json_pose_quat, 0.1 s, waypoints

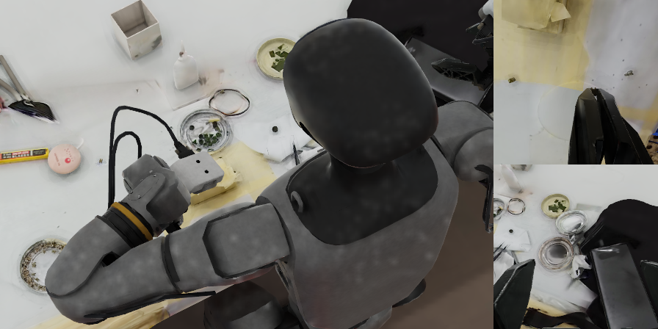R 162 -280 192, 74 32 -59, 35 -93 -6, 82. L 161 167 49, 2 -13 -99, -98 -19 1, 3. Camera -257 262 1068, 40 -20 -89, -45 -89 0
{"right": {"position": [0.162, -0.280, 0.192], "rotation": [0.109, -0.880, -0.146, -0.439], "gripper": 0.082}, "left": {"position": [0.161, 0.167, 0.049], "rotation": [0.044, 0.769, -0.636, 0.049], "gripper": 0.003}}

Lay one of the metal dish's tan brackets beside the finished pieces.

{"left": {"position": [0.146, 0.142, 0.031], "rotation": [0.047, 0.730, -0.681, 0.037], "gripper": 0.000}}
